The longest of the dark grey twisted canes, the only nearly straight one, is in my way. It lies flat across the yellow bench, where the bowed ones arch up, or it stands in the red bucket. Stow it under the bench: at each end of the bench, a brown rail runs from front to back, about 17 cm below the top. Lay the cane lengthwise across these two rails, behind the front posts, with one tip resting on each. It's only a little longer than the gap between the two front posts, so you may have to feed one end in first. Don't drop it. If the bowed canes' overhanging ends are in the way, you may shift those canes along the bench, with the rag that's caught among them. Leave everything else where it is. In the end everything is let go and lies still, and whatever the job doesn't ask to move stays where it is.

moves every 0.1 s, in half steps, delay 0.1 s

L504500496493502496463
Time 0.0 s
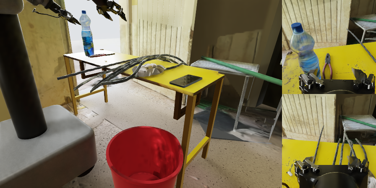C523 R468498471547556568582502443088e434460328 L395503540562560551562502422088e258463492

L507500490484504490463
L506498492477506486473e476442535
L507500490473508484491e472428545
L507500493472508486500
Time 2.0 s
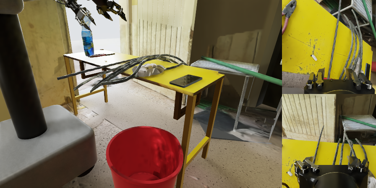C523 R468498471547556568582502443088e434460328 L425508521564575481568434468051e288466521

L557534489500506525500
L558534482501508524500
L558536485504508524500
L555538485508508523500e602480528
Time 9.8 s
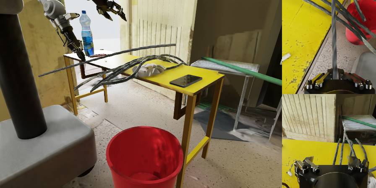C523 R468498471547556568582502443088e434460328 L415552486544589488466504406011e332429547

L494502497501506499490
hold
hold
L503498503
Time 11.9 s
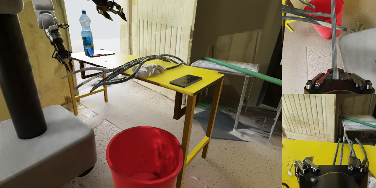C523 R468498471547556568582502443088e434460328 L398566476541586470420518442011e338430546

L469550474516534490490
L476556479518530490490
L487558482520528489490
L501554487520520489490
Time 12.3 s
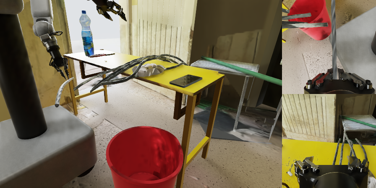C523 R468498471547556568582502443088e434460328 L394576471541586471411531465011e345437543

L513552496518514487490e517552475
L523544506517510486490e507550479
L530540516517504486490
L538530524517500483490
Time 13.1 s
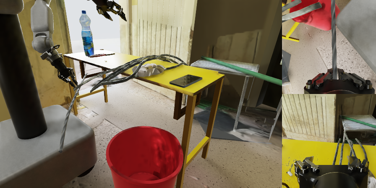C523 R468498471547556568582502443088e434460328 L405590479558581489419556482011e349453535

L537510542510490482490
L534510545509488483490
L532510547510488484490
L531510548510486484490
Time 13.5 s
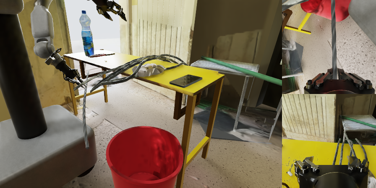C523 R468498471547556568582502443088e434460328 L413591487568573499428567481011e346458532

L531510548509486483490e472536483
L528510548509486483490e473536482
L528508551509484483490
L528508548507484484490
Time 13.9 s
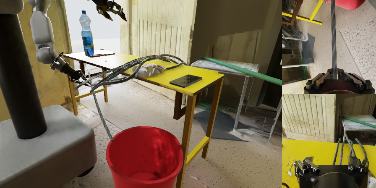C523 R468498471547556568582502443088e434460328 L419592497577564510439577480011e342465529

L530506547507486484490
L528506548507486484490
L528506551507484484490
L528504548509482486490
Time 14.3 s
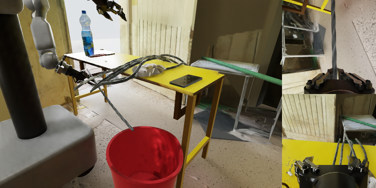C523 R468498471547556568582502443088e434460328 L425593507582553521451584478011e340471524

L528502548509482486490
L530500547509482486490
L530500550509482486490
L532498547507482487490e496536456
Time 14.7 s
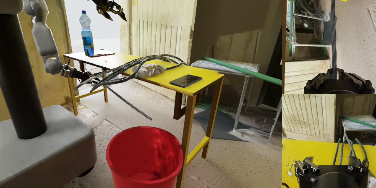C523 R468498471547556568582502443088e434460328 L431592517584543534463590478011e340478517

L534498545507480487490e499536453
L538496541506478492490
L545494531504480493490
L554496509500484497490
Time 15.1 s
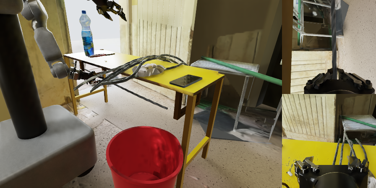C523 R468498471547556568582502443088e434460328 L439591525581535547473594478011e342484508

L551504492496488501490
L533504487496494501490
L523506486494498506490
L518512484493498510490e501500501
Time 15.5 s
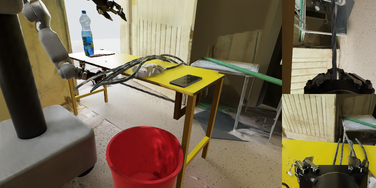C523 R468498471547556568582502443088e434460328 L448591524578536551474593474011e348485503

L527502479493498507490e501500499
L520502483493498504490
L510510487494500503490
L508512494
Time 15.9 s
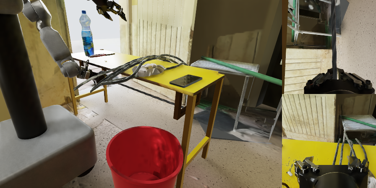C523 R468498471547556568582502443088e434460328 L452593521576543550470590469011e349485502

L506514497497498503490
L501518496
L501516496
L501516496497500503490
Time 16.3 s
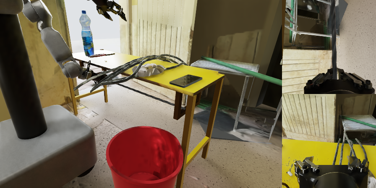C523 R468498471547556568582502443088e434460328 L454595520575544549469589468011e351486500

L497512497
L497504500e490506493
Le493506493
L494504503
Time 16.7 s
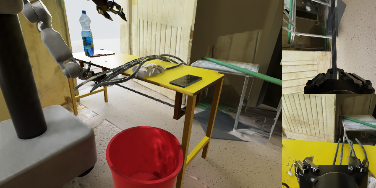C523 R468498471547556568582502443088e434460328 L454596519575545548468589467011e351486499

L496504501
L497504500
hold
hold
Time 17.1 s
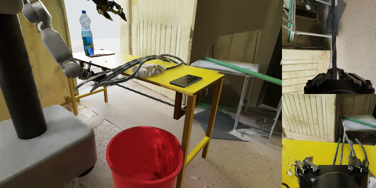C523 R468498471547556568582502443088e434460328 L454597519575545549468589467011e350486499

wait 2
L497500497500500500533
L496500496500500500533
L484498482500500500528
L472494472497498500509
L460496458493498501500
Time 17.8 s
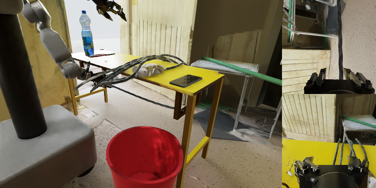C523 R468498471547556568582502443088e434460328 L452596518574545549468589467043e349487500

L458494452493500501500
L456494448494500503500
L455494449494500503500e455506511
L455494446493500504500e453506510
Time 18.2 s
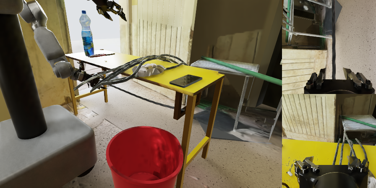C523 R468498471547556568582502443088e434460328 L443595509574548548466587465043e342487503

L453494450492498506500
L476494467494500503500
L479494473496500501500
L473494476497500503500
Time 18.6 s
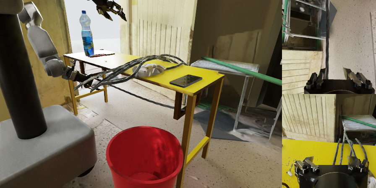C523 R468498471547556568582502443088e434460328 L436594500572552546464585461043e336487505

L472496472496500504500
L483498480
L484498484
L483498486497500503500
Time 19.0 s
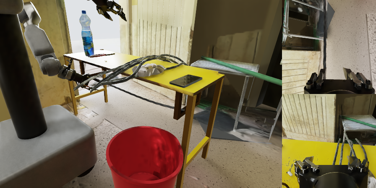C523 R468498471547556568582502443088e434460328 L432593496571554545462584460043e333487506

L483500486
L487500487
L486500489499500504500
L484500487e506494508
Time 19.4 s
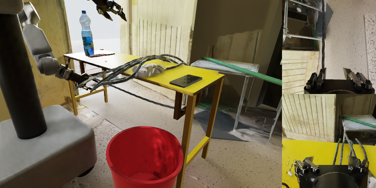C523 R468498471547556568582502443088e434460328 L430592494570555545461583459043e332487506

L487500487e506494508
L497496492
L501496496
hold
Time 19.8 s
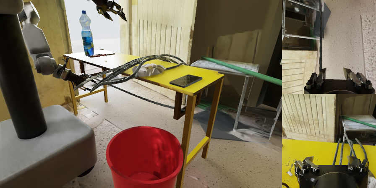C523 R468498471547556568582502443088e434460328 L427593492570557544460582459043e332487507

hold
hold
hold
hold
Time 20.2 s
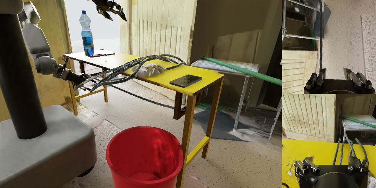C523 R468498471547556568582502443088e434460328 L428592492570557544460582459043e332487507

hold
hold
hold
hold
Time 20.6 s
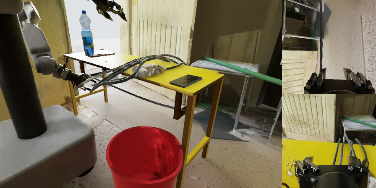C523 R468498471547556568582502443088e434460328 L428592492570556544460582459043e332487507

hold
hold
hold
hold
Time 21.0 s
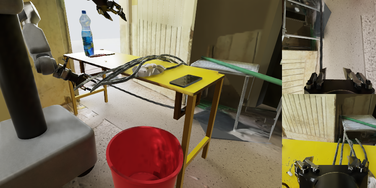C523 R468498471547556568582502443088e434460328 L428592492570556544460582459043e332487507

done
